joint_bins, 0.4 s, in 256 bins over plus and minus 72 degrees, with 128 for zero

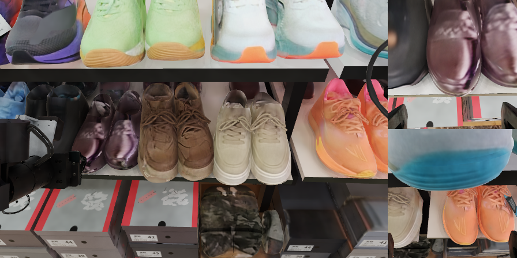R joints -18 51 65 -49 -15 -9, 274 -352 301, 83 1 -56, 0 -100 -1, 98. L joints -9 53 23 -7 -7 -5, 294 284 106, 79 0 -61, -1 -100 -1, 79. Camera -75 -16 546, 73 4 -68, 3 -100 -2

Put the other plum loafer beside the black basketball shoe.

128 128 128 128 128 128 255 128 128 128 128 128 128 209
